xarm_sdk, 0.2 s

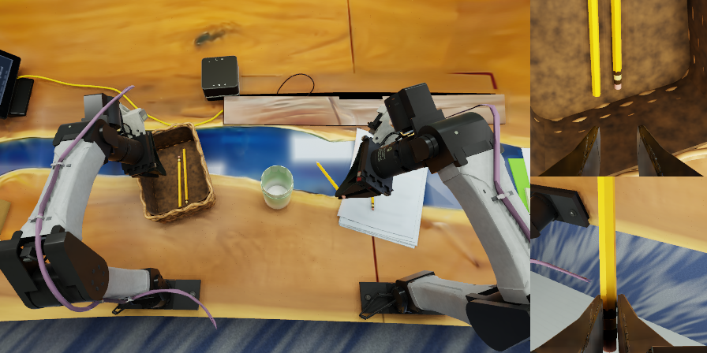R 201 -129 262, 5 57 -82, -29 -78 -55, 6. L 296 311 143, 28 -20 -94, 15 -96 25, 18. Camera 0 -1 851, 37 5 -93, 2 -100 -4
right.set_servo_cartesian([201.2, -128.8, 261.8, -146.0, 7.2, -15.6])
right.set_gripper_position(63)
left.set_servo_cartesian([296.4, 311.1, 142.7, 165.2, -13.7, 12.6])
left.set_gripper_position(179)

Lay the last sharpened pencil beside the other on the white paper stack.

right.set_servo_cartesian([204.7, -162.0, 241.7, -149.5, -2.6, -15.0])
right.set_gripper_position(0)
left.set_servo_cartesian([296.4, 311.1, 142.7, 165.1, -13.8, 12.6])
left.set_gripper_position(184)
